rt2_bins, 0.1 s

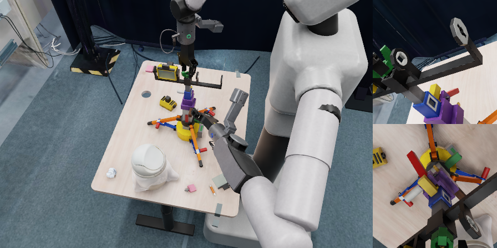R 362 -77 382, 0 1 -100, -72 70 1, 32. L 291 35 298, 48 -78 -41, -80 -20 -56, 40. Camera 214 696 1121, 11 -59 -80, -98 -19 0

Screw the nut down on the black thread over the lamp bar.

0 127 128 126 128 128 128 144 128 128 128 128 128 128 109
